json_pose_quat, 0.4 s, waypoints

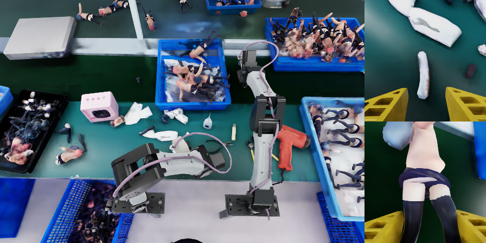R 637 -288 53, 60 -34 -72, 3 -90 44, 53. L 189 69 55, 56 40 -72, 61 -79 3, 40. Camera -96 46 890, 47 2 -88, 2 -100 -1
{"right": {"position": [0.637, -0.288, 0.053], "rotation": [0.212, 0.924, 0.086, 0.307], "gripper": 0.053}, "left": {"position": [0.189, 0.069, 0.055], "rotation": [0.106, -0.878, -0.304, -0.355], "gripper": 0.040}}

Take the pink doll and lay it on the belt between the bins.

{"right": {"position": [0.644, -0.288, 0.029], "rotation": [0.218, 0.921, 0.070, 0.316], "gripper": 0.012}, "left": {"position": [0.188, 0.076, 0.055], "rotation": [0.127, -0.877, -0.291, -0.361]}}
